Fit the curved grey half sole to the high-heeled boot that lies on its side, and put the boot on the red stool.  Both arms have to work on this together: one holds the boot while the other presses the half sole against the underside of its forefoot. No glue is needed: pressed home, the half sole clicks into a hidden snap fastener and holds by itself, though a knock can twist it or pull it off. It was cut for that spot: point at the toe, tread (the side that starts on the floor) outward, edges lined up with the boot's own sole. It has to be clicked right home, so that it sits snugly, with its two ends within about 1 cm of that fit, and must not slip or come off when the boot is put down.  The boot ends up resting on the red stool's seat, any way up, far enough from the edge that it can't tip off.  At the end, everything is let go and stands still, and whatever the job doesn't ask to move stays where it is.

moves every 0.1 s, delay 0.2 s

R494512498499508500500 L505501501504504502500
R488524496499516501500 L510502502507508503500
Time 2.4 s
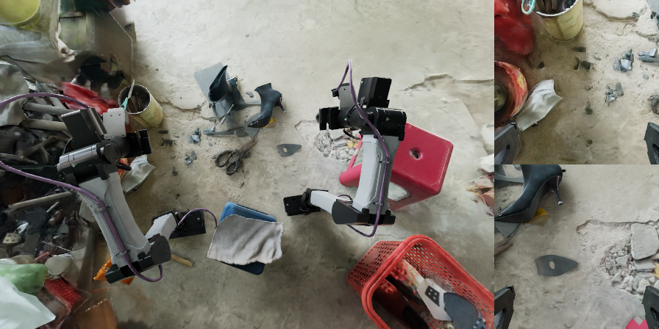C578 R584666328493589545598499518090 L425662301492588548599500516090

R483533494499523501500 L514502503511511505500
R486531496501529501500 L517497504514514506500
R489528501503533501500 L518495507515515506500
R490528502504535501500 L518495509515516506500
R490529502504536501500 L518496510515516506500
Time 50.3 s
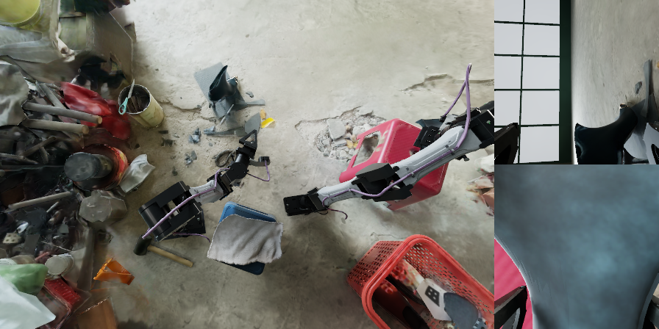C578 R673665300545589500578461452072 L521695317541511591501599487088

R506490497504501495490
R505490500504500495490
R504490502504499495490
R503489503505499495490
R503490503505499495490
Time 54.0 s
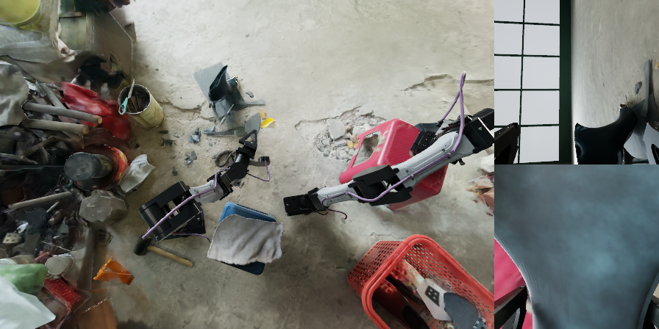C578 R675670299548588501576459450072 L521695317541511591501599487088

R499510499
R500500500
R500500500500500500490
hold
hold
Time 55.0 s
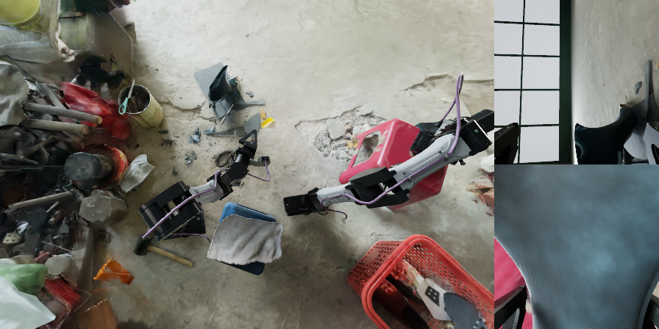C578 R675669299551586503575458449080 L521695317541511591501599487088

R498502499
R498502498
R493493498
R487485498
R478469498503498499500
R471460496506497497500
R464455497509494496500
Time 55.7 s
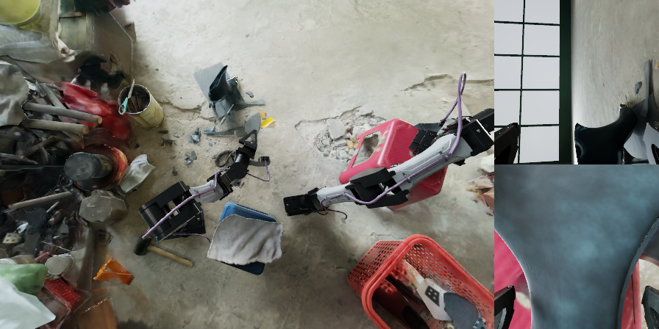C578 R675666298553585504574457449089 L521695317541511591501599487088

R460451497511493495500
R469467499508494497500
R480487502504495501500
R490504504500497504500
R495510505499497505500
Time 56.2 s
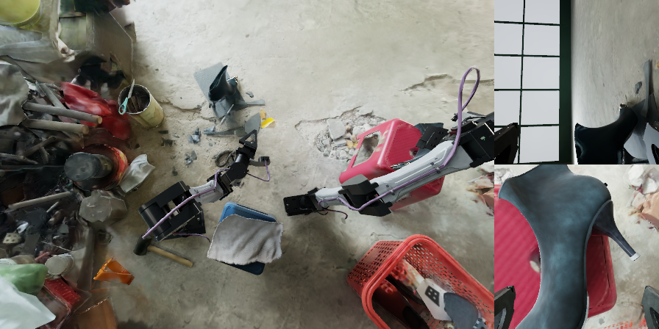C578 R665647296561577516571455446089 L521695317541511591501599487088

R497509505499498504500
R498509505499498504500
R498508504499498504500
R499507503499499503500
R500504501
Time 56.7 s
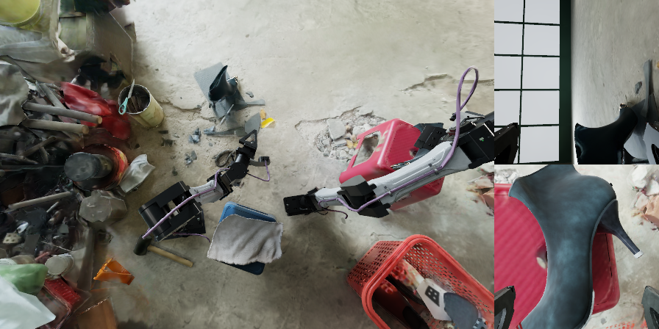C578 R663647297559579517573456448089 L521695317541511591501599487088

hold
hold
hold
hold
hold
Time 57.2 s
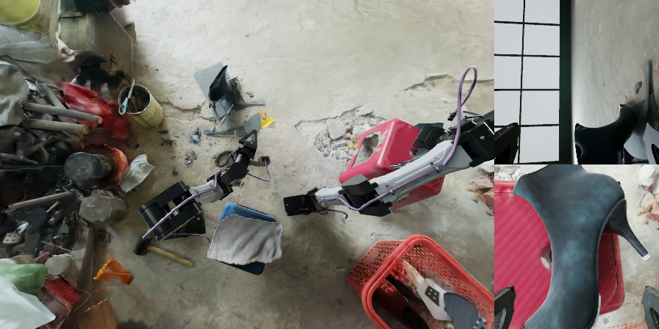C578 R663649297558580517574457448089 L521695317541511591501599487088

hold
hold
hold
hold
hold
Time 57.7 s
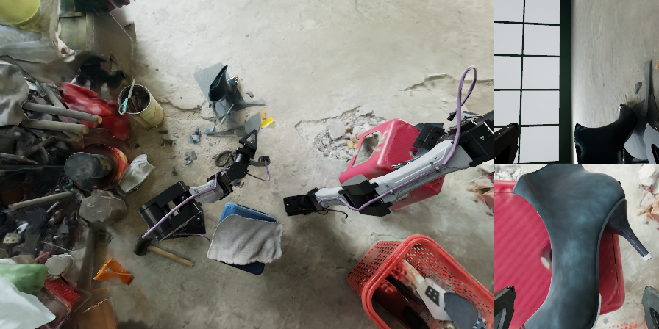C578 R663649297557580517574457448089 L521695317541511591501599487088

hold
hold
hold
hold
hold
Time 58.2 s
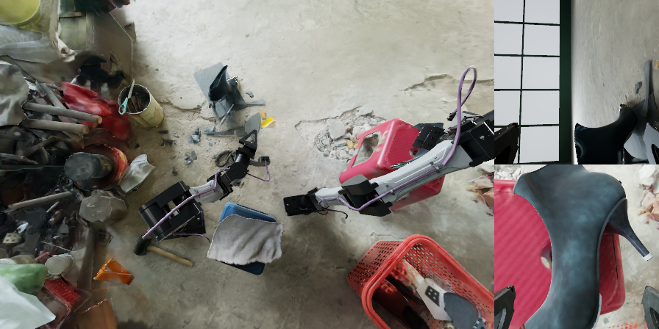C578 R663649297557580517574458448089 L521695317541511591501599487088

done
